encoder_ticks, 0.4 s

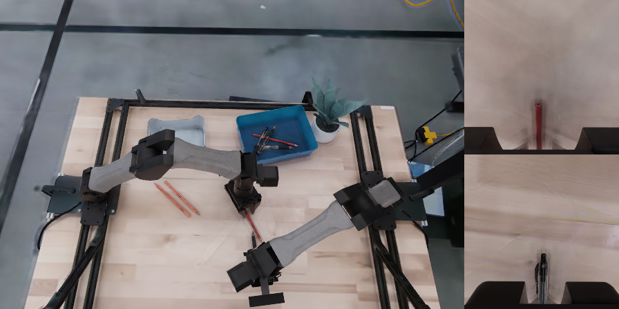R joints 25 139 111 -64 0 -68, -177 -52 12, 1 -2 -100, -13 99 -2, 8. L joints 5 140 113 -63 9 -116, -50 -28 14, -16 1 -99, 46 -88 -8, 30. Camera -309 47 1031, 42 -2 -91, 1 -100 3
2337,3625,3312,1323,2047,1269,8,2100,3642,3328,1331,2152,726,30

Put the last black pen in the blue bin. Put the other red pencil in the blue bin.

2338,3634,3302,1328,2046,1269,0,2103,3660,3324,1332,2152,726,0
